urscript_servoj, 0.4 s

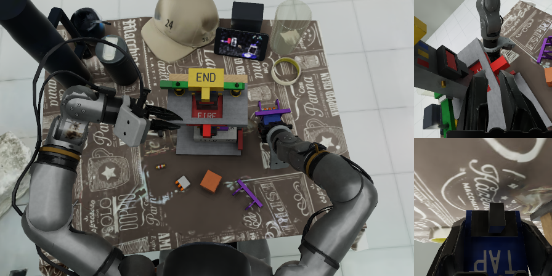R joints -97 -54 126 5 -46 -3 18, 379 -151 38, 61 9 -79, -14 99 1, 44. L joints -126 69 -124 25 -91 -38 -81, 295 74 304, -3 -90 -44, -77 30 -57, 11. Camera 103 1 873, 27 2 -96, 1 -100 -2
servoj([-1.6944, -0.9448, 2.2041, 0.0875, -0.8110, -0.0530, 0.3082]) # right
rq_move(117) # right
servoj([-2.1922, 1.1961, -2.1603, 0.4305, -1.5906, -0.6708, -1.4184]) # left
rq_move(220) # left

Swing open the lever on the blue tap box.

servoj([-1.8514, -1.2492, 2.2733, -0.1528, -1.1634, -0.1615, -0.1723]) # right
rq_move(255) # right
servoj([-2.1997, 1.0453, -2.1848, 0.1561, -1.4170, -0.7222, -1.3108]) # left
rq_move(255) # left
